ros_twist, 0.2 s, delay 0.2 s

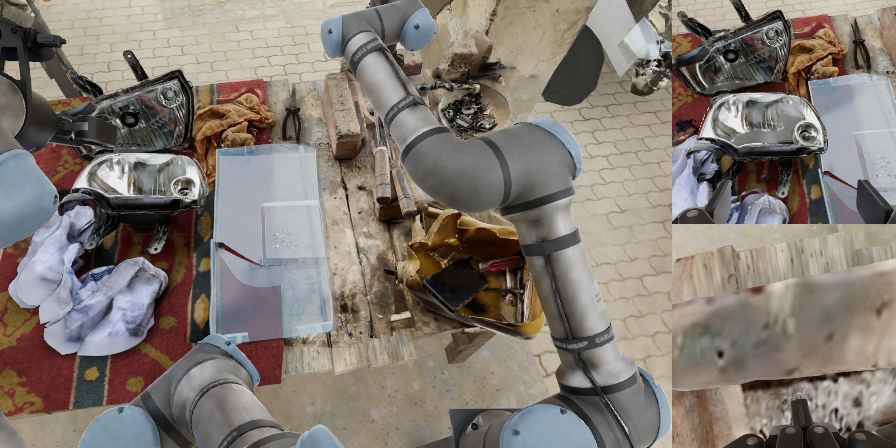R 877 -115 88, 6 0 -100, 1 -100 0, 1. L 377 363 429, 49 0 -87, -2 -100 -1, 88. Camera -38 17 923, 50 -2 -87, -1 -100 2

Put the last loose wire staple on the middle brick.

right_twist: {linear: {x: 0.001, y: 0.000, z: 0.002}, angular: {x: 0.03, y: 0.02, z: 0.00}}
right_gripper: {position: 0.015}
left_twist: {linear: {x: 0.000, y: 0.000, z: 0.000}, angular: {x: 0.00, y: 0.00, z: 0.00}}
left_gripper: {position: 0.088}
